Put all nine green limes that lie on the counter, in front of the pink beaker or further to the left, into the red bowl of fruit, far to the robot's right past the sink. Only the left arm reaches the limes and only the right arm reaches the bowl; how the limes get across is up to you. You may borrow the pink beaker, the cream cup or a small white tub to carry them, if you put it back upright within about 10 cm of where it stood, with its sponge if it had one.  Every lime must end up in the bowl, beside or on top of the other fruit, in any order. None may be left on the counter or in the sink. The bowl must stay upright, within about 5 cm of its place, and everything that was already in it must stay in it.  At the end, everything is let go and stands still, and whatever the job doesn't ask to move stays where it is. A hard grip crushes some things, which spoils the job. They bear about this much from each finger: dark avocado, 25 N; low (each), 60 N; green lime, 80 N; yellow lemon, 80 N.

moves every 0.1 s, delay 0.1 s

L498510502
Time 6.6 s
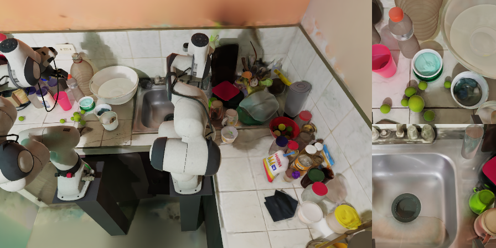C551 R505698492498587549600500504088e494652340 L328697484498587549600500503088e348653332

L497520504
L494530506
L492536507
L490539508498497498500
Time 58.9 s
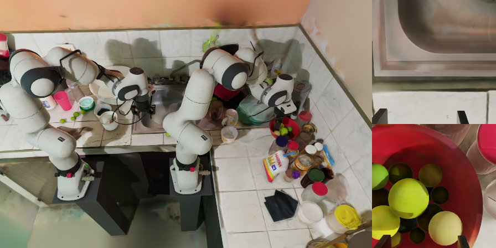C551 R634770459518598488454497411064e531637429 L431762473499600501600501503066e359627408

R452492493496491504500 L464476499
R446491494496489505500 L460477500498498498500
R442491495495486506500 L458478501498498498500
R448491494496487505500 L464482499498499498500
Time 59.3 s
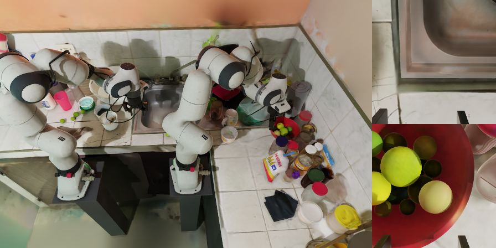C551 R623770460515598487462493408064e526634427 L420757475498600501600502503066e354625400

R446491495496485506500 L462484500498499498490
R444491496496484506500 L460487499498499498490
R450492495496485506500 L466489499498499498490
R448492496496484506500 L463492499498498498500
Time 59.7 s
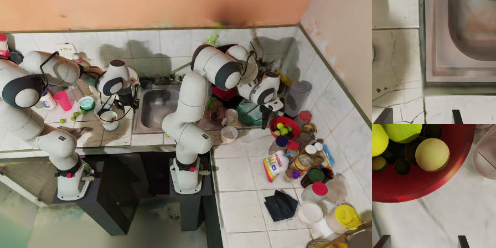C551 R611770462511598487475490404064e522631423 L408754477498600501600502503056e350624394

R446492496496482506500 L462495500497498497500
R452492494496484505500 L467496499497499497500
R449491495497483506500 L465499500497499497500
R446491495497481506500 L463501500498499497500
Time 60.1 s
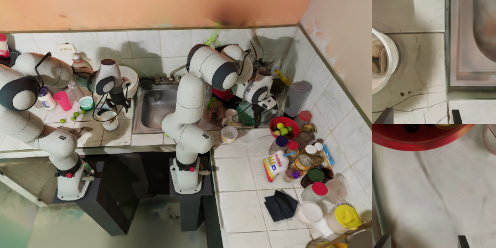C551 R599770464507599486490487401064e518629420 L396754478497600501600503503056e348624390

R452491494497483505500 L469501500498499497500
R449492495497482505500 L466502502499499497500
R447492495497480506500 L464504504500499497500
R453492493497482505500 L469503504500499497500
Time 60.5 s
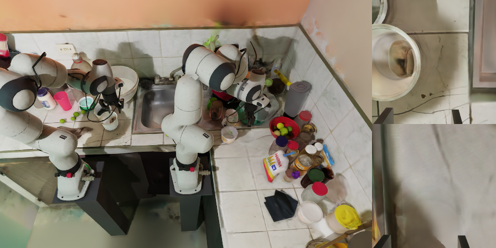C551 R587770466504599486508486401064e514628417 L386757479498600499600502503056e346624389

R451492494498481505500 L465504505
R448492494498480506500 L461505506
R453493493498482505500 L466503506
R450493494499481505500 L462504507
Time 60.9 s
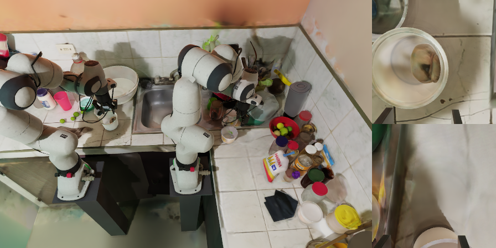C551 R576770468501599485527485405064e510626414 L375760480500600498600501504056e345624389

R447493495499480506500 L459505507
R452493494499483505500 L464504507
R449493495500482505500 L461505507
R446493495500480506500 L459507508
